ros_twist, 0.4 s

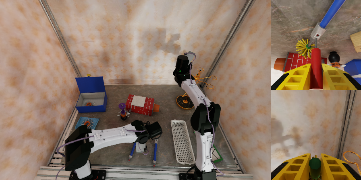R 637 -313 364, 82 -57 -6, -57 -82 -7, 16. L 220 24 118, 49 9 -87, -17 98 1, 15. Camera -86 24 823, 69 3 -72, 4 -100 -1

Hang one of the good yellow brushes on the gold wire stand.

right_twist: {linear: {x: 0.004, y: 0.000, z: -0.012}, angular: {x: 0.00, y: 0.01, z: 0.00}}
right_gripper: {position: 0.000}
left_twist: {linear: {x: 0.000, y: 0.000, z: 0.000}, angular: {x: 0.00, y: 0.00, z: 0.00}}
left_gripper: {position: 0.000}
